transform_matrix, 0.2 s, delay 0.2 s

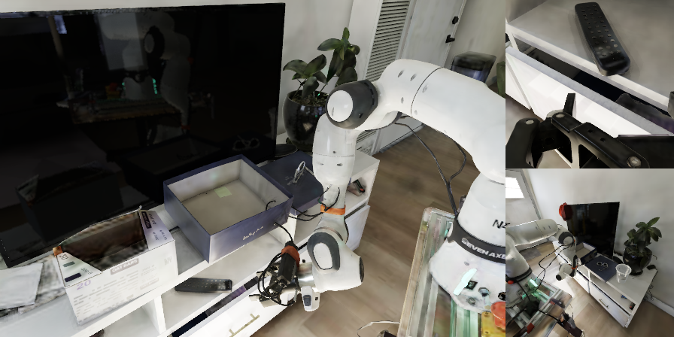R 479 55 48, 84 23 -50, 26 -96 0, 87. Camera 164 679 918, 41 -75 -53, -86 -50 5
matrix: 0.481 0.264 0.836 0.479 0.134 -0.964 0.228 0.055 0.867 0.003 -0.499 0.048; gripper: 0.087

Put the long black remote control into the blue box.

matrix: 0.466 0.265 0.845 0.511 0.133 -0.964 0.229 0.062 0.875 0.006 -0.484 0.041
